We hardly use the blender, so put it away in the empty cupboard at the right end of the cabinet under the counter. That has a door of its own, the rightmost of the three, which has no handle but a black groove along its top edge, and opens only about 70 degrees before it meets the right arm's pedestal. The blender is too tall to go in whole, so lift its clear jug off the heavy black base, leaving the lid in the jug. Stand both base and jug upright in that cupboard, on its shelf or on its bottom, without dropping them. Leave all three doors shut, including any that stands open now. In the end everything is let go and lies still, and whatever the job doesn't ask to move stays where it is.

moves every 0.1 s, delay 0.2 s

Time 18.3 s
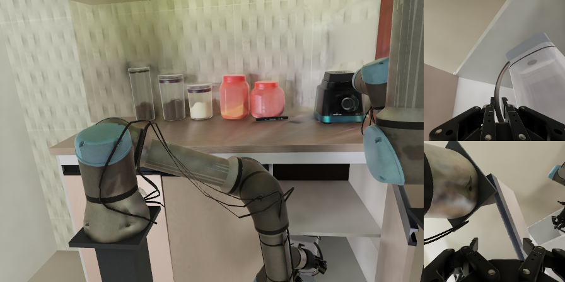C518 R629596422533594488436532570087 L603719499569554548448490585017

L498506500
L498504500
L498503500
L498503500
L498503500
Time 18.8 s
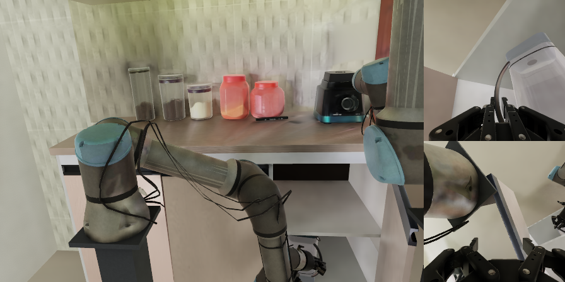C518 R629596422533594488436532570087 L603720499569554548449490585017

L498503500
L498502500
L499502500
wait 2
L499500500500499500521
L499500499500499500521
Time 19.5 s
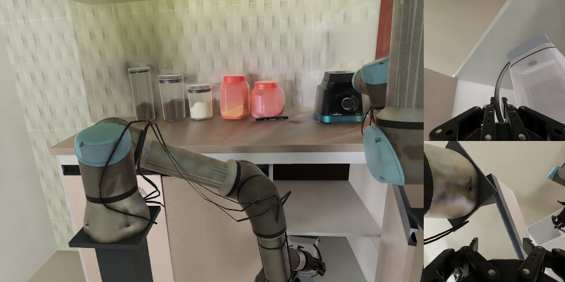C518 R629596422533594488436532570087 L603721499569554548449490585017

L499500499500499500521
L499500499500500500521
L500500499500500500511
hold
hold
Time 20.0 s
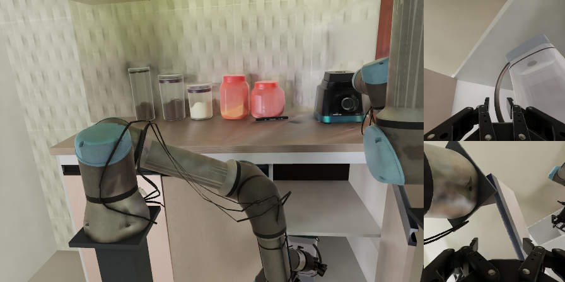C518 R629596422533594488436532570087 L603721499569554549448490585038

R500489518498501502460 L495495496
R500478537497502504460 L490491492
R499467552496503506460 L481483486
R498460561496504509490 L474474480
R497457563497505511460 L475469466497499498540
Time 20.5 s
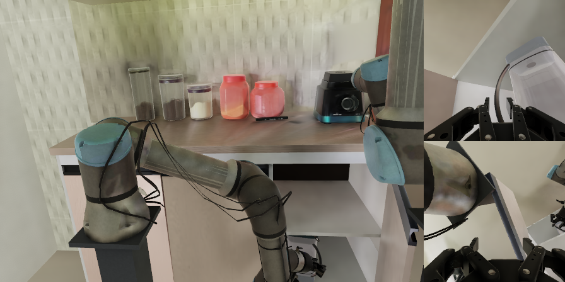C518 R629593427531594486436532570072 L601720498568555548448490585037

R496456563498505512460 L478465452493499497540
R496456560500506514460 L485457441488497494540
R495456558501506515460 L491450434484496493540
R495457556503506516467 L495439434479493491536
R495457555504505517481 L499429435476492490522
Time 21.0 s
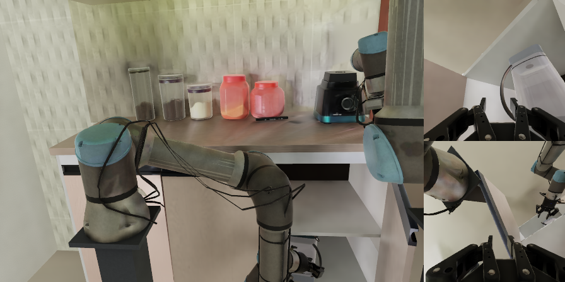C518 R628580446519597482436525572018 L594711485569556546447497585066

R495459554505505518492 L501417442474489489511
R496460554506505518493 L503407448472487489510
R496462554507505519500 L504396456471485488500
R496463554508505519500 L505388462470483487500
R497465554509504519500 L506380468469482486500
